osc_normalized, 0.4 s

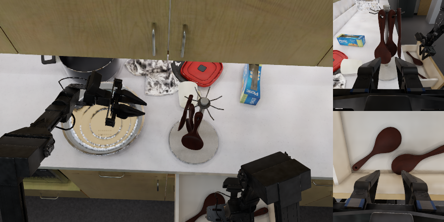R 210 -216 -29, 18 -1 -98, 0 -100 1, 44. L 474 81 243, -5 -98 -20, -100 5 1, 29. Camera 59 4 1021, 47 0 -88, 4 -100 2

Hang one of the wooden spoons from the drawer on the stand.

[0.072, -0.205, -0.066, -0.104, 0.037, -0.382, -0.53, 0.000, 0.000, 0.000, 0.000, 0.000, 0.000, 0.11]
